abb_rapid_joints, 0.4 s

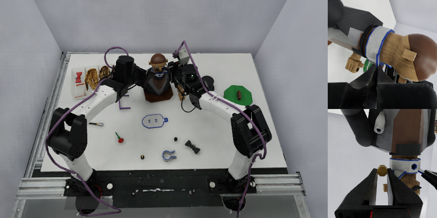R joints 30 102 70 22 6 1, 480 -43 210, 89 41 -18, -42 91 0, 17. L joints -25 100 75 -3 6 -85, 452 39 207, 75 -46 -47, 39 -27 88, 2. Camera -170 17 962, 50 -3 -87, -2 -100 3
T_ROB_R: MoveAbsJ [30.2,101.6,69.6,21.8,5.6,1.2], vmax, fine, tool0;
T_ROB_R: g_MoveTo 16.9;
T_ROB_L: MoveAbsJ [-24.8,99.7,75.3,-3.4,6.4,-85.2], vmax, fine, tool0;
T_ROB_L: g_MoveTo 2.4;

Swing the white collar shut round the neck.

T_ROB_R: MoveAbsJ [29.0,97.8,65.1,22.8,3.8,1.1], vmax, fine, tool0;
T_ROB_R: g_MoveTo 0.0;
T_ROB_L: MoveAbsJ [-24.7,100.1,75.3,-3.4,6.5,-85.0], vmax, fine, tool0;
T_ROB_L: g_MoveTo 0.0;
